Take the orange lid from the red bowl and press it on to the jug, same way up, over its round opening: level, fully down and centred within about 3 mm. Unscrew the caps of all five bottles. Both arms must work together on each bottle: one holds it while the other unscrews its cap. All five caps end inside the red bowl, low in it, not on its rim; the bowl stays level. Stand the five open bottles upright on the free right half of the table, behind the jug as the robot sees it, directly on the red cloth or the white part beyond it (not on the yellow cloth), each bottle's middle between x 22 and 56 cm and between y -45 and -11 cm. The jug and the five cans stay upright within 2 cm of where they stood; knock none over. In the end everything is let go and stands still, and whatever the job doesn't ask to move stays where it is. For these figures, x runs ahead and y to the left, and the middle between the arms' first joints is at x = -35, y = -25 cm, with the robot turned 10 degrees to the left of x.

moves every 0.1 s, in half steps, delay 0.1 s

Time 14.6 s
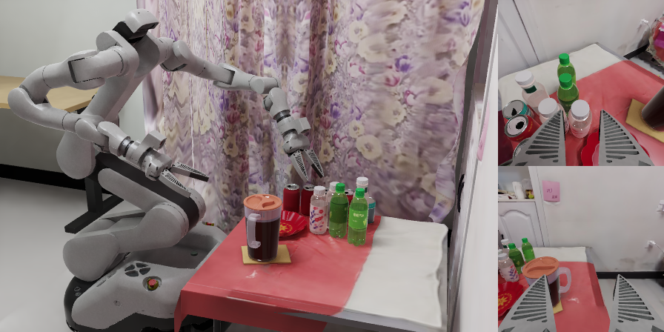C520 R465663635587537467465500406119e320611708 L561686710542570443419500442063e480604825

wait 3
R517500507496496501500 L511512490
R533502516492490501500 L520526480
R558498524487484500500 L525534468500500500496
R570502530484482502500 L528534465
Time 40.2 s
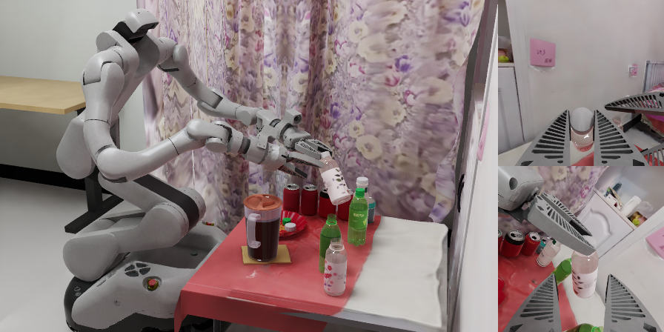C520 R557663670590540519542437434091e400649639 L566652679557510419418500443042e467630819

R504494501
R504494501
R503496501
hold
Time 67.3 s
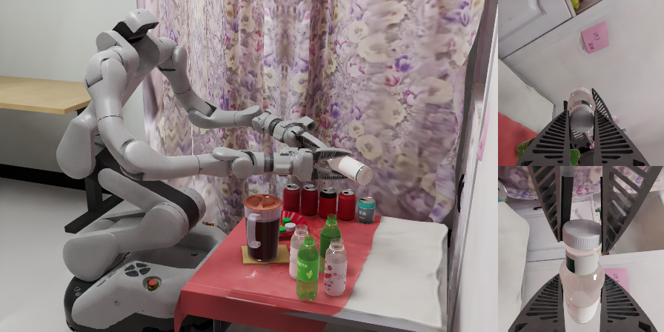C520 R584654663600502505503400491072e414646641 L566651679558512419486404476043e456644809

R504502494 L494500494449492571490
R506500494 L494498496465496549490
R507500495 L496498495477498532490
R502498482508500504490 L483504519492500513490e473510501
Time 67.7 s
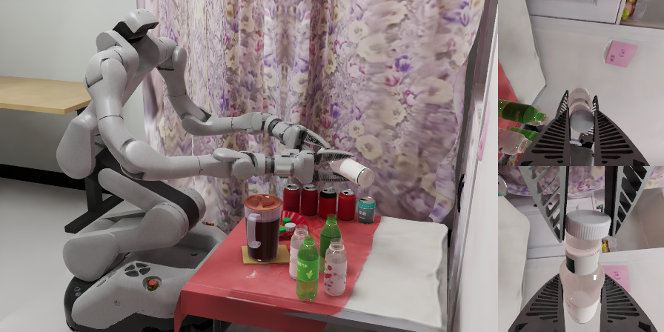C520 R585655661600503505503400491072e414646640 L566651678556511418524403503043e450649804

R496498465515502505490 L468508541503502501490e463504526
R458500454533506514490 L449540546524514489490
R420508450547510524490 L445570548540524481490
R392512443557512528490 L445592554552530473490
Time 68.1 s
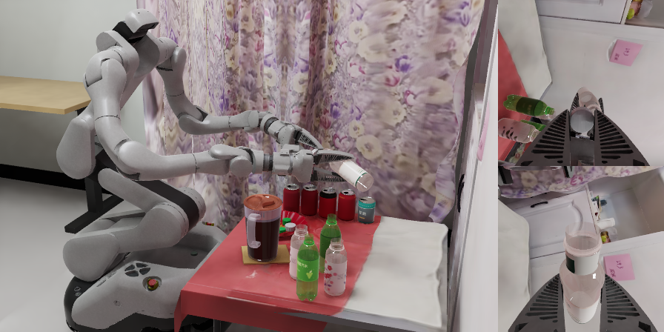C520 R579653650599511501511405470072e408646637 L558658687551519416518402489043e447647811

R382516438562514531490 L444602556557532469490
R378520438565514532490 L443604559559532470490
R376524440565514532490 L440602558559534470490
R379536442565512532490 L439598554559534468490
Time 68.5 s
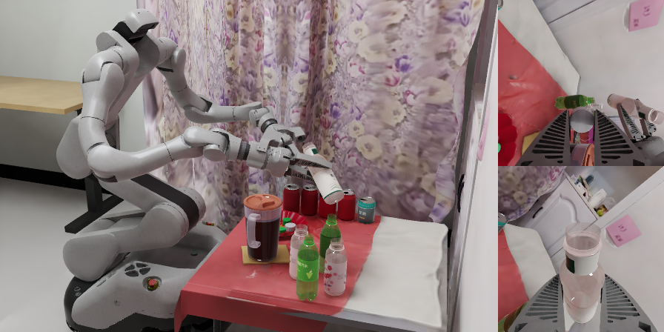C520 R556653634595531500522432430072e394646633 L547679698539544419491414449043e451637823

R382546443565512534490 L439598556559534468490
R390566444560512531490 L439596556557534471490
R398580448558512530490 L439596556557534471490
R423612458547510524490 L442596557557534471490
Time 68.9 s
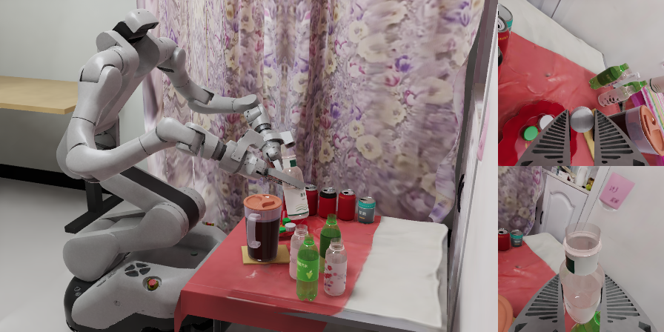C520 R535662621587548509525473407072e385647633 L535699709534566433460446426043e454629829

R447628464536508517490 L442596557557534471490
R464638477528506513490 L454588549550530473490e508498497
R476636481520504510490 L465578538542526476490e506510487
R487632492515502505490 L479568518526516484490
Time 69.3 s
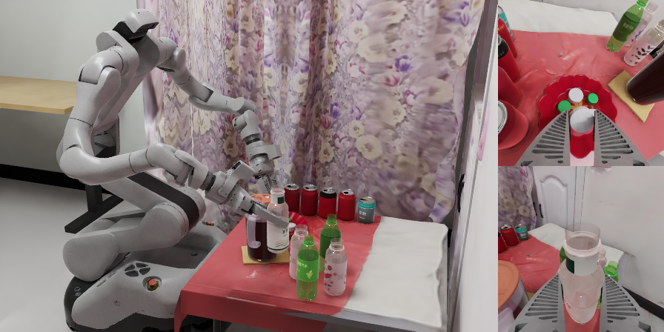C520 R527688614583554515522494403072e382649637 L525719719535581453437484424043e456627830

R488628491510502505490 L494556502514508491490
R493604498507502502490 L506550494505502496490
R500574500 L511544490
R505544502 L512524491500500500514
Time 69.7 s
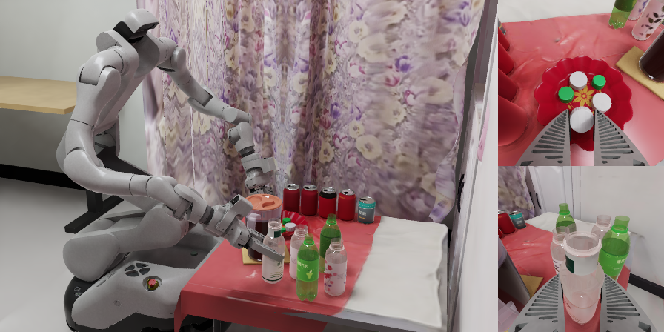C520 R525710613581556517520499402072e382651641 L524731719537583457433491426043e457630827

R505528502 L507504495500500500509
R505510502499498498506 L501472504499500498508
R503500503 L493450511
R501500504500500500514 L505432507501502496500
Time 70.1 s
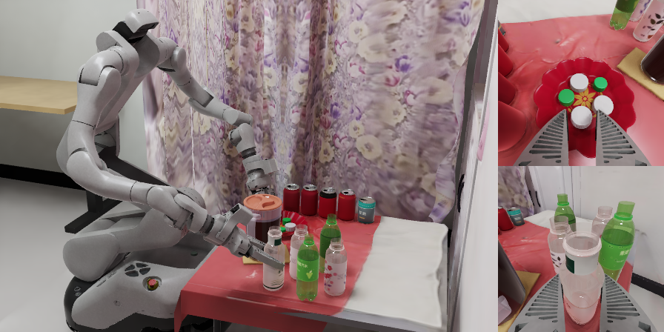C520 R525713613582555517521499402072e383652642 L525726719537582457434491426050e458629827

R501500504500500500513 L519426500500504494500
R487490500500500500510 L557430481496506489506
R473480497 L588438466494508483506
R445466490 L607438459493508479507e537498474
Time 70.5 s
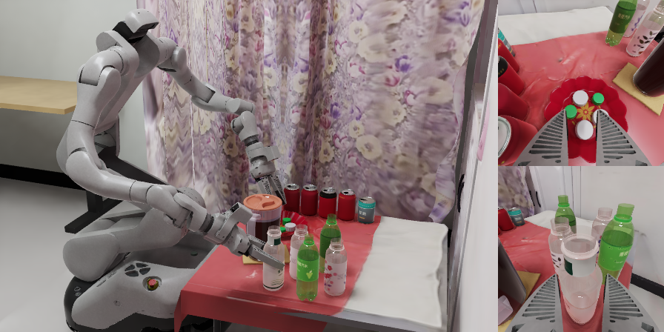C520 R524711612582555516520498402084e380651642 L534714716541578453430494429055e461626827

R427454492 L613434455491506480505e539500471
R426438495 L602440453489506483506
R432424499 L599442456491506482505
R448432502 L580450467493504486500
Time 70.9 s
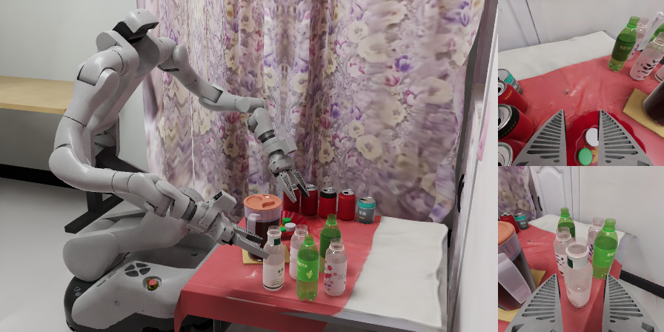C520 R511697609582554516520498402084e370649640 L554703708548570447426499433061e468625822

R462448505 L560460476494502489500
R479474507 L532480488498502494500
R492494507 L513490495
R496502506 L504496499
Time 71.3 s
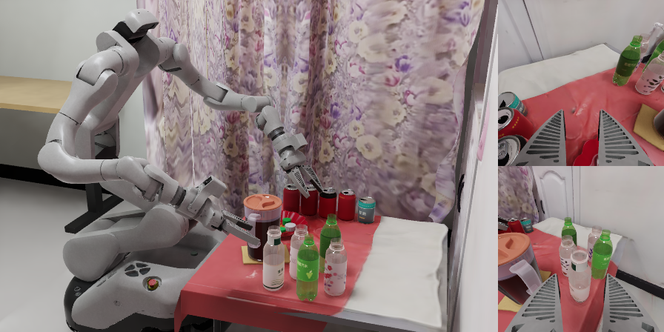C520 R507690609582555516520499402084e365646638 L561698705550566444425501434061e472624820

R498500505
R499500504
R499498504
hold
hold
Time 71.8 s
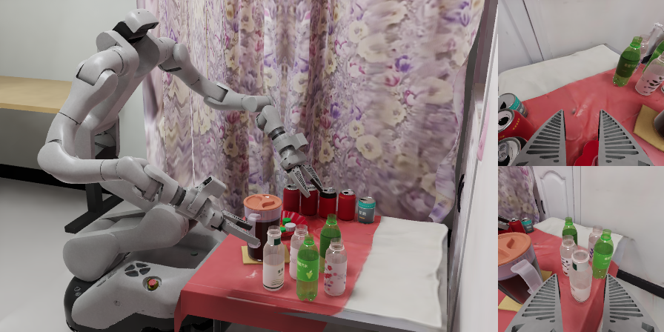C520 R506690609582555517521499402084e365646638 L561698705550566444425501434061e472624820

hold
hold
hold
hold
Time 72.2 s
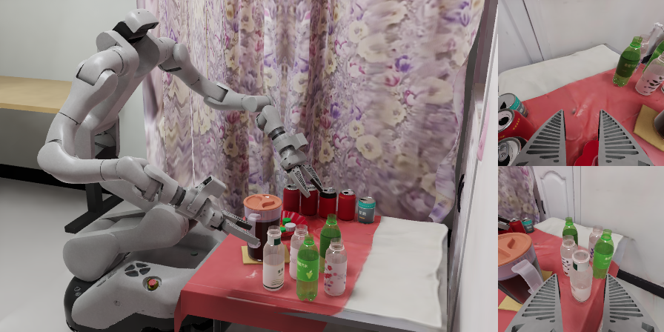C520 R506690609582555517521499402084e365646638 L561698705550566445425501434061e472624820

hold
hold
hold
hold
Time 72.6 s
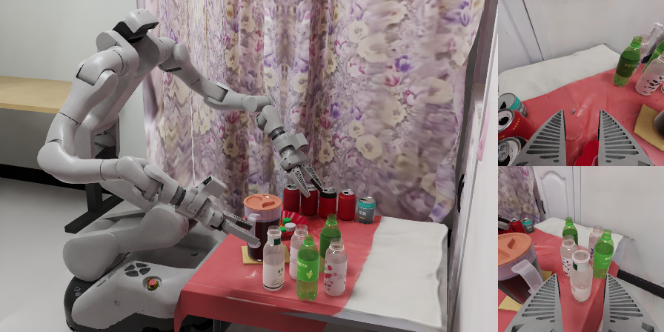C520 R506690609582555517521499402084e365646638 L561698705550566445425501434061e472624820

hold
hold
hold
hold
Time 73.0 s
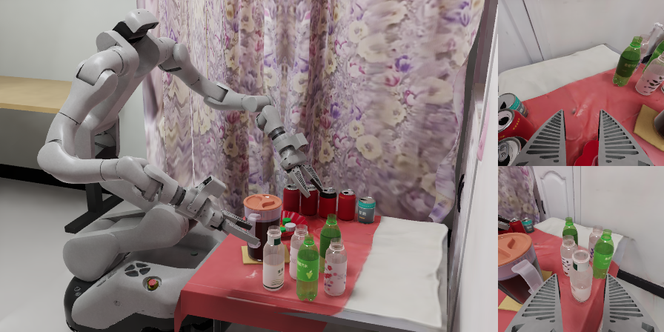C520 R506690609582555517521499402084e365646638 L561698705550566445425501434061e472624820

done
